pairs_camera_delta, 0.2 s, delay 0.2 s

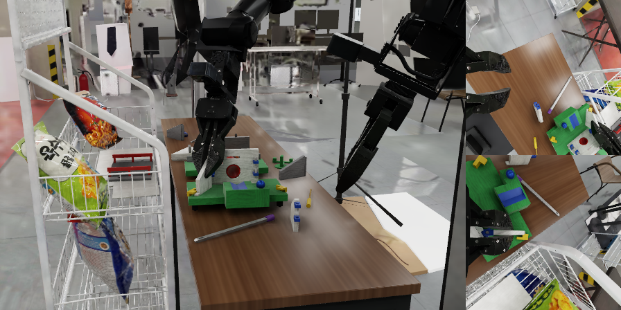R -62 37 1090, -19 95 -25, -92 -8 38, 9. L 181 43 815, -40 83 38, 32 -26 91, 29. Camera 438, 0 -96 -29

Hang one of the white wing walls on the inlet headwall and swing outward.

R: position x=-3 y=-1 z=+2 rotation rx=-0.3 ry=+6.2 rz=+1.5 grip=-9 | L: rotation rx=+0.0 ry=+0.0 rz=+0.1 grip=-1
